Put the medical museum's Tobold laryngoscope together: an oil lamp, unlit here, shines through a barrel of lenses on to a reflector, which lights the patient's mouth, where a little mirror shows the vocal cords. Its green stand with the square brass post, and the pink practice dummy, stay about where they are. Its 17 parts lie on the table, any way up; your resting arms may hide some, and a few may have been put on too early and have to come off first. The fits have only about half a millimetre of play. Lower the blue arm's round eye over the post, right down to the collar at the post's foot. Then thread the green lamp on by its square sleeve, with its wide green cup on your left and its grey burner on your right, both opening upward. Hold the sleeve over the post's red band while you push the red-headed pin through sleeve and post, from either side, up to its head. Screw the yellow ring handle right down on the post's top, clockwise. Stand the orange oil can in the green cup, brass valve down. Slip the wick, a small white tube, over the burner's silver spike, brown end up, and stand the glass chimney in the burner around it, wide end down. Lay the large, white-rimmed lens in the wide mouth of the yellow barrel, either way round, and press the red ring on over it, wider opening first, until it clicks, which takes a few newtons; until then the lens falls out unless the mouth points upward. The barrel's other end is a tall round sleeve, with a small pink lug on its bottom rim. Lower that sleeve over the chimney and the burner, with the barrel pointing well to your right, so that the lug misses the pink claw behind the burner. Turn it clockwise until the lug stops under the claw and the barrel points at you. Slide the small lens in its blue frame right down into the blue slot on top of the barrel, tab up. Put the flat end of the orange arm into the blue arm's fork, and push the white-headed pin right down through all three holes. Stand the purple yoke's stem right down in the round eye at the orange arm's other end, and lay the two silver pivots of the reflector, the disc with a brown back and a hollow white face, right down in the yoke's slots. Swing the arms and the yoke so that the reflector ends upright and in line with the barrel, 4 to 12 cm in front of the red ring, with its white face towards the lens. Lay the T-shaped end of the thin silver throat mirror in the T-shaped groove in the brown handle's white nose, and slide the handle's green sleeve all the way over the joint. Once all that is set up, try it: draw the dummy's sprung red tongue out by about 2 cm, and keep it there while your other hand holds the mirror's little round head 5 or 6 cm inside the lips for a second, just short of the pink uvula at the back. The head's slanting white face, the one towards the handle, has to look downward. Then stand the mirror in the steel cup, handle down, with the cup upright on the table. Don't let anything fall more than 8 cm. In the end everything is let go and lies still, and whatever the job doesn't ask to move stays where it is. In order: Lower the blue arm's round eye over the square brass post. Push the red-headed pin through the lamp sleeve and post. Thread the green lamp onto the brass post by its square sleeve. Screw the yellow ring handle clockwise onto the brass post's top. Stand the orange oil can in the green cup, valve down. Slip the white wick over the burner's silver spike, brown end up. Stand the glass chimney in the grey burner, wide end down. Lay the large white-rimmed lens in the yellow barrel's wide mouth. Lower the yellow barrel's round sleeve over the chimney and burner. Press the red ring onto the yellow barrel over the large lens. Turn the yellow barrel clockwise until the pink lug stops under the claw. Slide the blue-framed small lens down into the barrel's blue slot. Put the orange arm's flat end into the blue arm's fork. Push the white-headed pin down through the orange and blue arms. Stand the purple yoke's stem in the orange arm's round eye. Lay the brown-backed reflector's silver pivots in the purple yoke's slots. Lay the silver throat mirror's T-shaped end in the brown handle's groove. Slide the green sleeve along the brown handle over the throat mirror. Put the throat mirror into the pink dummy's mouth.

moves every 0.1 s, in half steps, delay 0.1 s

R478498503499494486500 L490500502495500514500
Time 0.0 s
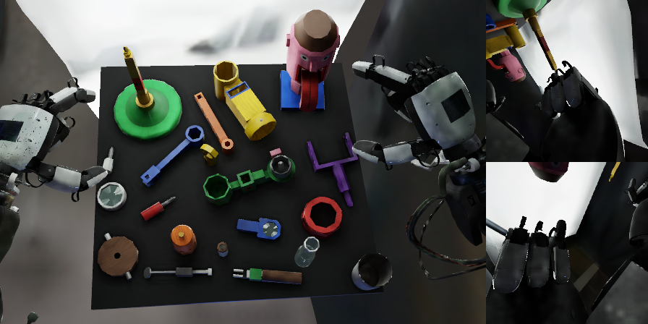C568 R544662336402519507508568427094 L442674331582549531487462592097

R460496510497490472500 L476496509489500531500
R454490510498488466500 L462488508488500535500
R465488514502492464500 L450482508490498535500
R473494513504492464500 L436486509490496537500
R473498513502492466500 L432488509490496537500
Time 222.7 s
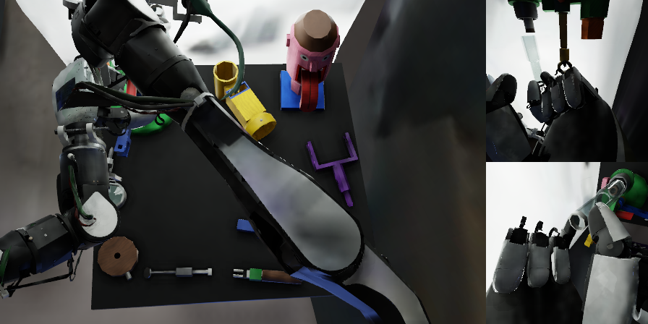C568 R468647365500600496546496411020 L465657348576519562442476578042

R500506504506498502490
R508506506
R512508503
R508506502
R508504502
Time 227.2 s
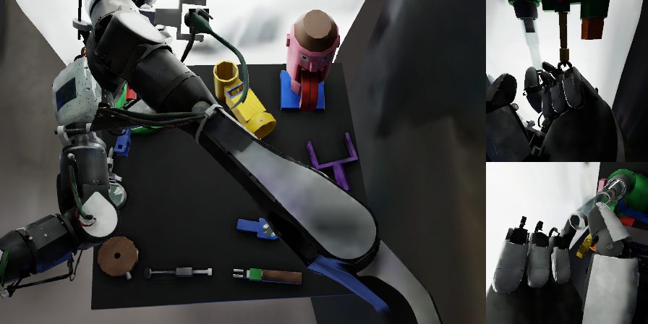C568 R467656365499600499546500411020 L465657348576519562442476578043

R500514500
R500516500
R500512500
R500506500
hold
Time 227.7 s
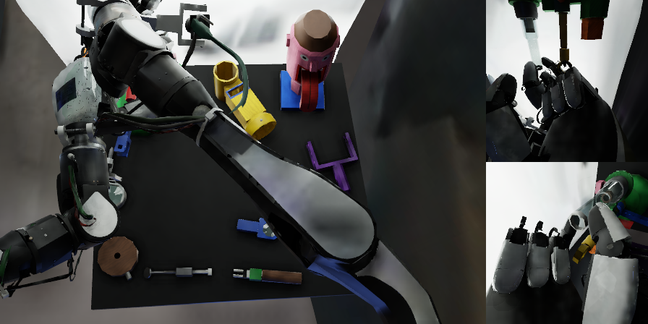C568 R467659365499600499546499411020 L465657348576519562442476578043

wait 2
R500500500502500500526
R500500500502500500526
R502500500500498500518
R502502500498500500512
R502502500500502500508
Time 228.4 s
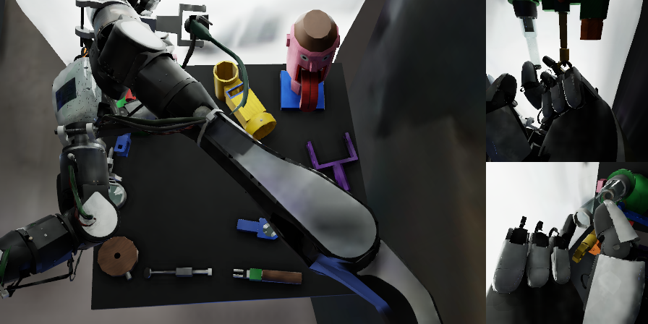C568 R467659365499600500547500412031 L465657348576519562442476578043

R500500498500500500506
R500500498500500500505
R500500500500500500505
hold
R494476496 L470502493500498510500
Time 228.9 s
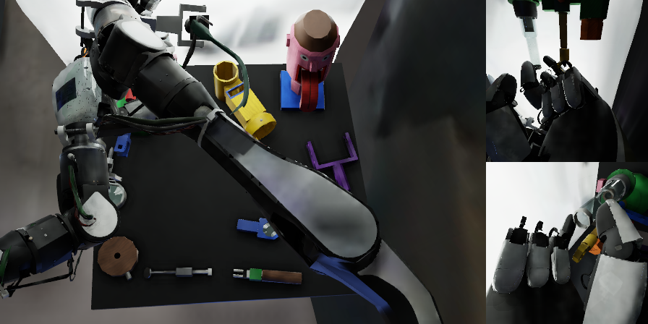C568 R467659365498600500547500412035 L465657348576519562442476578043

R488454491 L441502489501496520500
R484444491 L429500489501492522500
R469444479500494502507 L421492490501490522500
R458452468500488500507 L419486486501492524500
R464462468500488498506 L429486485503494522500
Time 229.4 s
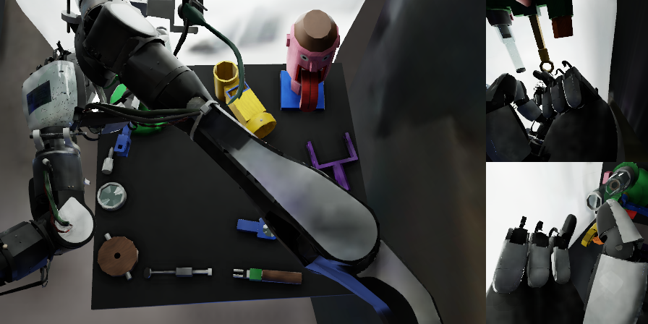C568 R465649364499600500548500412036 L453658346570529565443467575043

R460474454500482498511 L429480485503494522505
R459484442502478498511 L429476483501494526505
R467492445502480498509 L435474485501494522500
R482518453502482496518 L433468487501496522505
R492542458502484494516 L431462485501496524505
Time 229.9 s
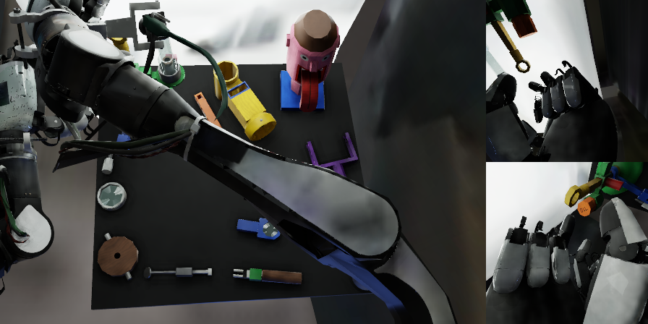C568 R454644350500600501563500422044 L438654343561541568448456573043

R501550468502486494513 L435460487501496522505
R507566470504490492517 L433462489501494520505
R511570471508492490515 L431464489499494522505
R511568473509492488511 L433466489499494522505
R504566466511488487515 L434464491499494520506
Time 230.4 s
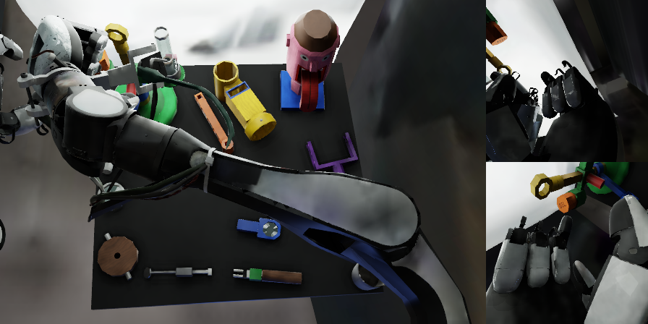C568 R452655343504600504569500428060 L426647341551552569455448573044

R496560456516484489513 L434462493497494522506
R494554454516482491510 L438464495499496520505
R486554453512482491512 L460474496500496508505
R480554455510482494511 L480490497
R476552455510480496508 L496496498
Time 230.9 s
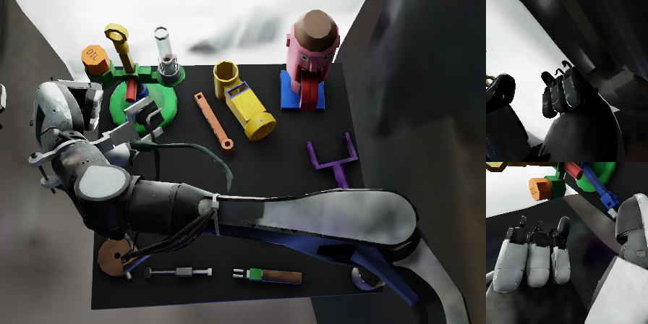C568 R450670331510598517579502438073 L413640339539561569462442572046

R472558455508480496510
R470562455504480496509
R470560459502482496507
R472562461502484494509
R472560463500484494508
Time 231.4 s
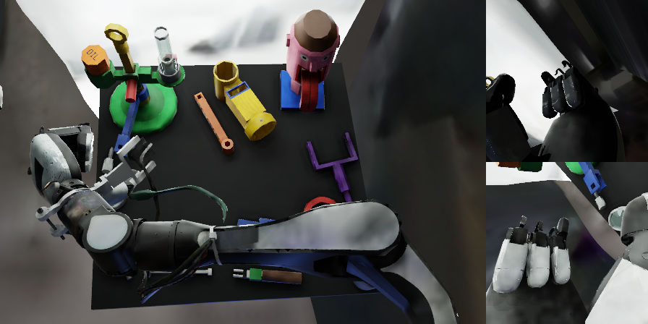C568 R446682324511597523586503449079 L412640339539561569462442572047

R474554467498486496507
R481540477500490498505
R487534485500494498506
R491530488500494498506
R494528490500496498505
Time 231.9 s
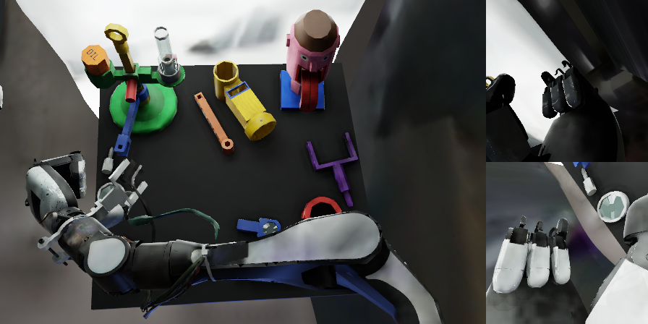C568 R441693317511596524591500458085 L412640339539561569462442572047

R496524492
R496522494500498500500
R496520494498496500500
R496518494
R496518494
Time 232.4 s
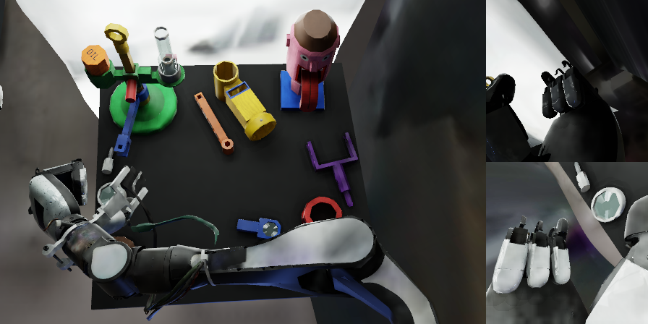C568 R440698316511596524592499460086 L412640339539561569462442572047

R496514496500498498500
R496510494
R498506494
R498504496
R498504496
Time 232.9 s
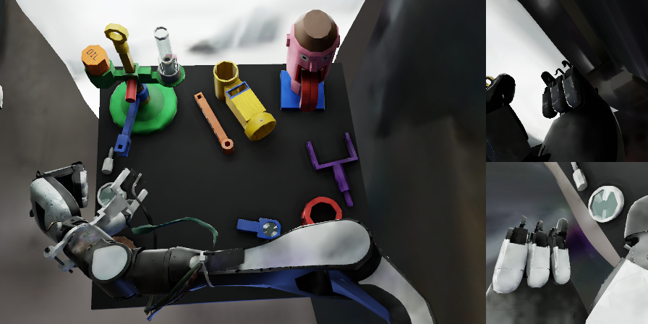C568 R440700316512596524592499461086 L412640339539561569462442572047

R498502496
R500502496
R500502498
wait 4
R502518504500502500482
R502532508500502500482
R504530506500502498488
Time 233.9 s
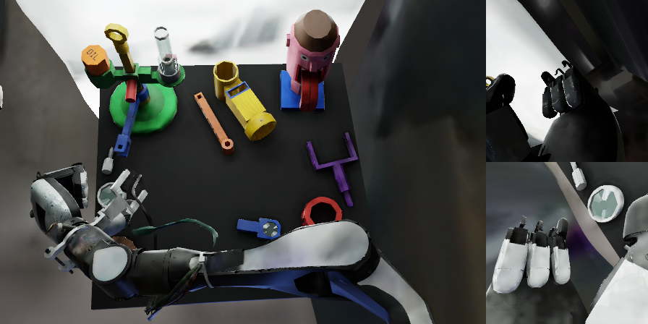C568 R440701316511596524592499460080 L412640339539561569462442572047

R502526504500502498487
R500522504500500500491
R498520504500500500494
R500516502
R500514502
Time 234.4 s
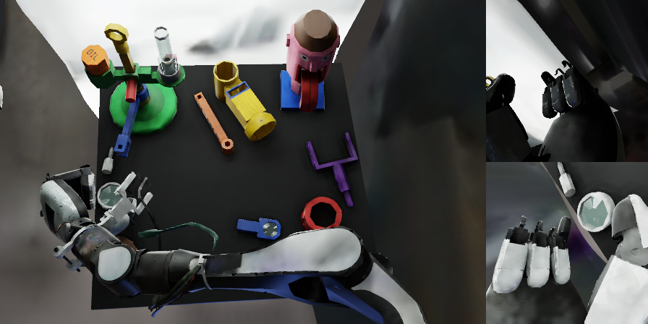C568 R441707317512596524591498459065 L412640339539561569462442572047

R500512502
R500514504
R502516504
R500512502
R500506500
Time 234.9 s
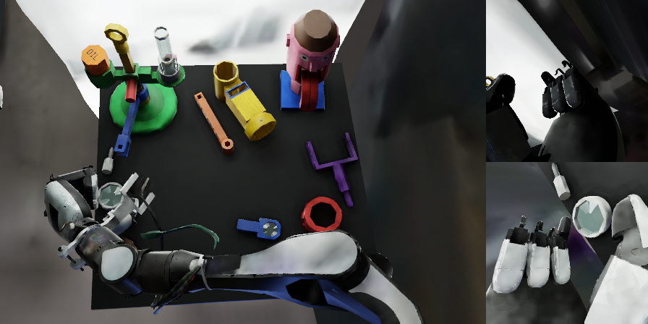C568 R441710318512596524591498459065 L412640339539561569462442572047

R502506500
R502506500500500500460
R502506500500500500460
R504504500498500500460
R502502500498500500460
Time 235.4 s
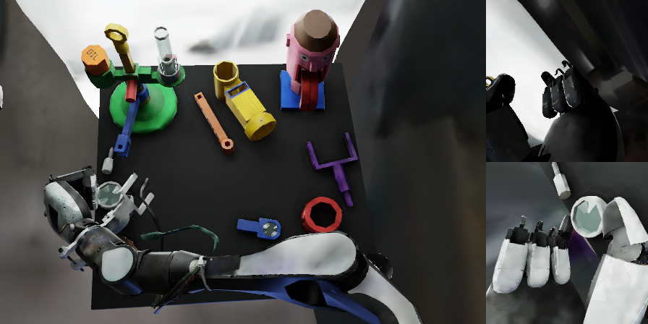C568 R440711318512596525592499460047 L412640339539561569462442572047

R502502500498502500460
R500502498500500500460
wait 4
R502476500 L528512505498510508500
R504452500 L555524512495518518500
R504442504 L563528513493518520500
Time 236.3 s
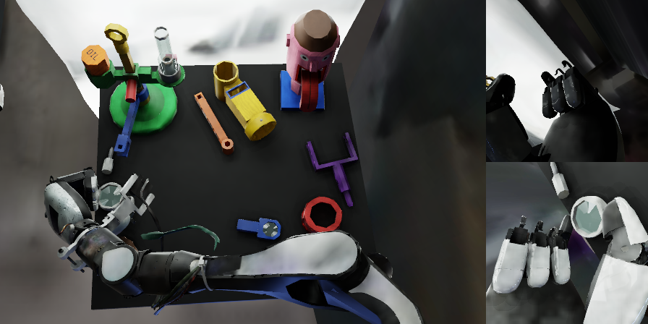C568 R441710317513597523592497460047 L414640340538562568466441573047

R523432511502504502490 L569528511493520516505
R546430510 L568526509493520516505
R556438509502504500490 L564524509493518518505
R565442511502506500490 L564522507495518516505
R568444509502506498490 L564522505495520516505
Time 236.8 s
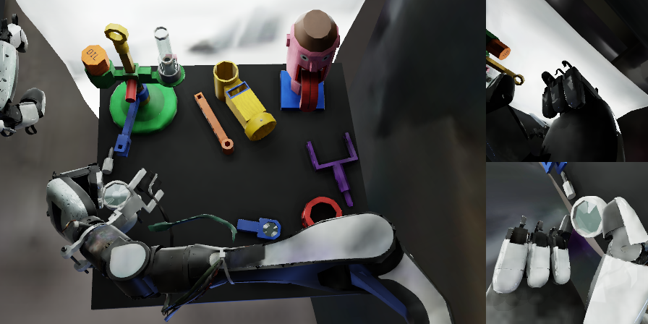C568 R446699315513597521592497460047 L426646342535572560485441580047

R568446509 L560522505495520518505
R568446509 L556520503495520518506
R572444509502504500490 L554518502495518518505
R572446509502506500490 L550516502495518518505
R573446511504506502490 L550516502495518516506
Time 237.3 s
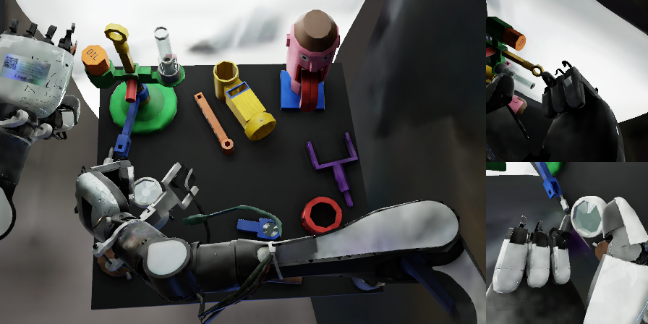C568 R462689313515597519591494458047 L440651343530581551509445583049

R572446509506504502490 L550520502495520518506
R570446509506504502490 L548520502495518516505
R572446509504506502490 L548520504495518518505
R574446509504506502490 L552522506495520516505
R572448507506506502490 L552522506495520514505
